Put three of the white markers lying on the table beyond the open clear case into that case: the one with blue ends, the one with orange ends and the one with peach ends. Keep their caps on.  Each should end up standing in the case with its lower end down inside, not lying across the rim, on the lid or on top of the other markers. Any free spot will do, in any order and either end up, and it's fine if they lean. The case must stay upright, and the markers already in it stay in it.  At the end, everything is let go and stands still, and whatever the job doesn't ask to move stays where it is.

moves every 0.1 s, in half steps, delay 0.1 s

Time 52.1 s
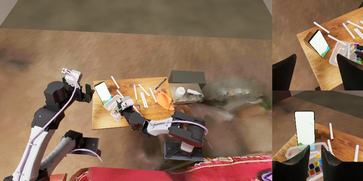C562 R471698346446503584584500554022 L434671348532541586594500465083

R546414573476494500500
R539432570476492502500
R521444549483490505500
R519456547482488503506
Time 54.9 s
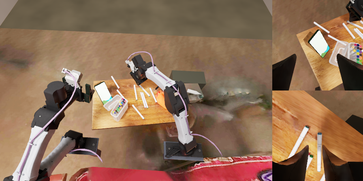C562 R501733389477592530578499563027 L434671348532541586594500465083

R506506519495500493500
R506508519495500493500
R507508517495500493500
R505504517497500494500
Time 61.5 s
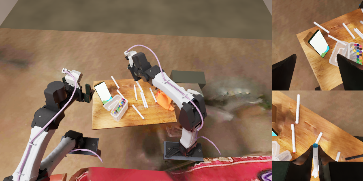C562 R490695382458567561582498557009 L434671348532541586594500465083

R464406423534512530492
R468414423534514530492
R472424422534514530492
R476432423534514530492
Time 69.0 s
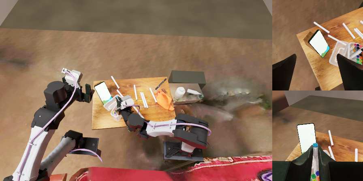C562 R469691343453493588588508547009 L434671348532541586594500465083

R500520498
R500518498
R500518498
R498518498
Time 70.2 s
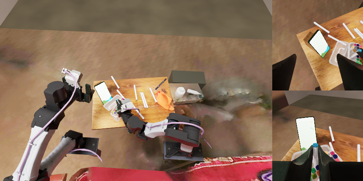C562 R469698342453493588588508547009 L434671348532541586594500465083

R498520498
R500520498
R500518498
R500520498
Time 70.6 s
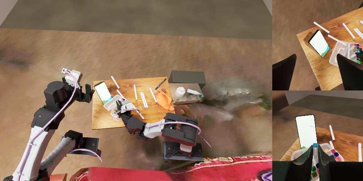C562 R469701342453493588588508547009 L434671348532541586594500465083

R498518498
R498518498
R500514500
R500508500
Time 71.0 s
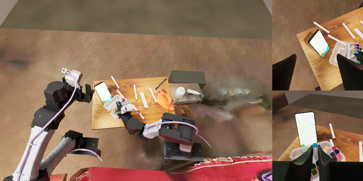C562 R469703342453493588588508547009 L434671348532541586594500465083

hold
hold
R500502500500500498514
R500502500500500498514
R500500500500500500511
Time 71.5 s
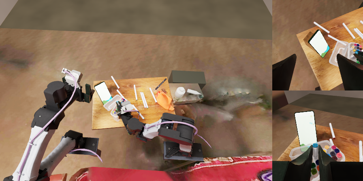C562 R469703342453493588588508547016 L434671348532541586594500465083

hold
hold
hold
R492468501501500508500
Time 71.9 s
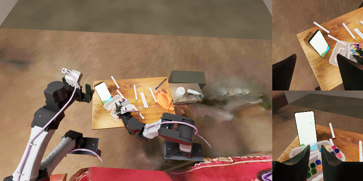C562 R469703342453493588588508547022 L434671348532541586594500465083

R485436505505500517500
R486414503503500514516
R487394498500500510516
R496376489490500502532
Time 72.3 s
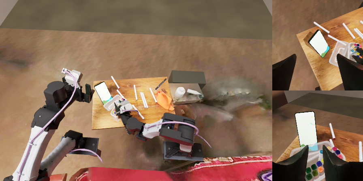C562 R468702342453495588588506547033 L434671348532541586594500465083

R501370484483502497523
R508366474479502498535
R510366468478504500523
R515370459480504504518
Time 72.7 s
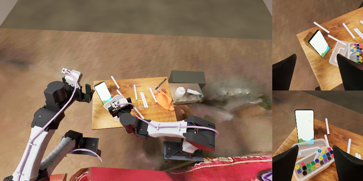C562 R470692338454515588588492547075 L434671348532541586594500465083

R518370452483504509506
R513394469489504518500
R504418489496506525500
R504444501498506523500
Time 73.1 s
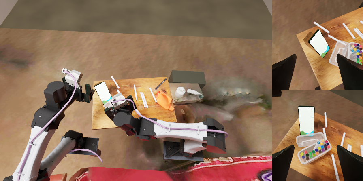C562 R472679331455525586587492548086 L434671348532541586594500465083

R504458501499504516500
R504458501501504514500
R504458501500504512500
R504458501500504512500
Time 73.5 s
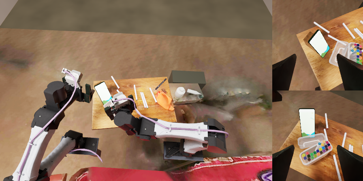C562 R472679331456525586588493547086 L434671348532541586594500465083

R504458501501502514500
R502456502501502514500
R502456500501502514500
R502456500501502514500
R502456502501502514500
R502456502501502514500
R502456500501502514500
R502456500501502514500
R502456500501502514500
R502456502501502514500
R502456502501502514500
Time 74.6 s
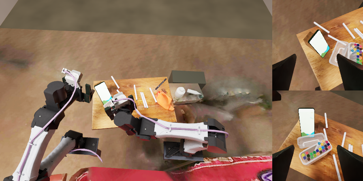C562 R472679331456525586588493547086 L434671348532541586594500465083

R502460502500502512500
R504462501500502510500
R504464501502502510500
R504466501502502510500
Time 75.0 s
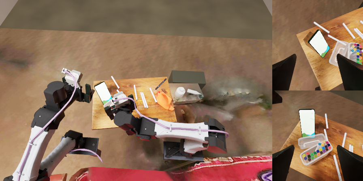C562 R472678331456525586588494547086 L434671348532541586594500465083

R504466501502502510500
R504466501502502510500
R504466501502502510500
R502466502502502510500
R502468500502502510500
R502478500499500506500
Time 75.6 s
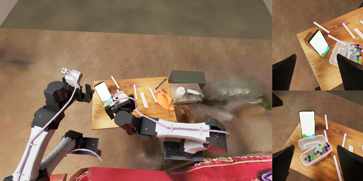C562 R472676331456523587589496546086 L434671348532541586594500465083

R500488500
R500490500
R500492500
R500492500
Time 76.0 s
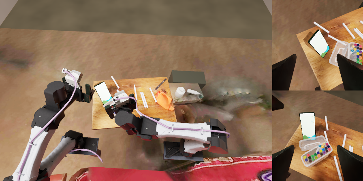C562 R472675331456523587589497546086 L434671348532541586594500465083

R500492500
R500492500
R500492500
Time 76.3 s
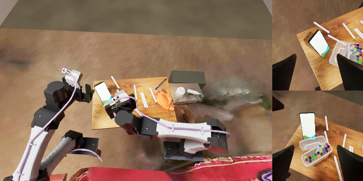C562 R472675331456523587589497546086 L434671348532541586594500465083

done
